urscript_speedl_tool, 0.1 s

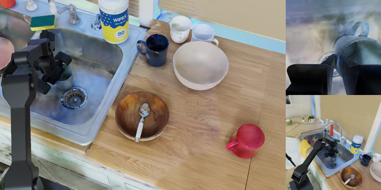R -358 1010 657, -5 100 8, 46 -5 88, 7. Camera 898, 0 86 50, 100 0 0

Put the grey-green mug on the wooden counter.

speedl(in_tool([0.012, 0.010, -0.059, -0.03, 0.02, 0.00]), a=5)
rq_move(255)
